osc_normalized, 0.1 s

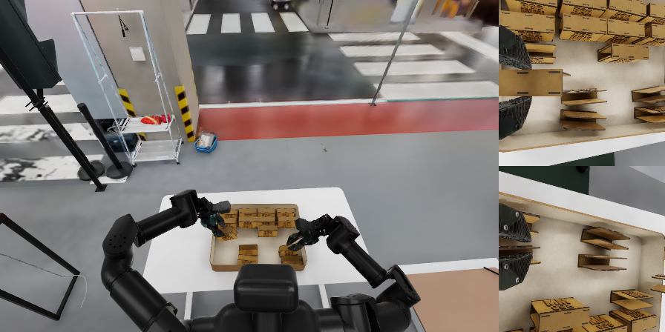R 408 -170 130, -1 60 -80, 100 5 2, 14. L 474 154 193, -1 -37 -93, -100 5 -1, 34. Camera -98 42 1249, 69 -3 -72, -5 -100 -1

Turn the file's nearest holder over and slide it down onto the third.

[0.004, 0.005, 0.003, -0.025, -0.003, 0.008, 0.70, -0.001, -0.020, 0.003, 0.018, 0.002, -0.011, 0.55]
